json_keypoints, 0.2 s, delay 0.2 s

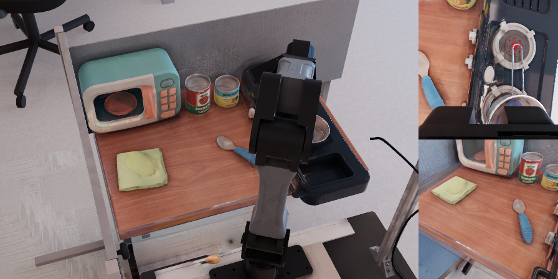R 271 -179 77, 37 -12 -92, 13 -98 18, 5. Camera -486 266 999, 64 -21 -74, -31 -95 0
{"arm": {"points": [227.5, -164.6, 187.9, 269.7, -166.2, 74.8, 273.1, -191.0, 79.3]}}

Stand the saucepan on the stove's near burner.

{"arm": {"points": [228.6, -165.8, 187.6, 272.1, -170.6, 75.4, 274.8, -190.1, 79.1]}}
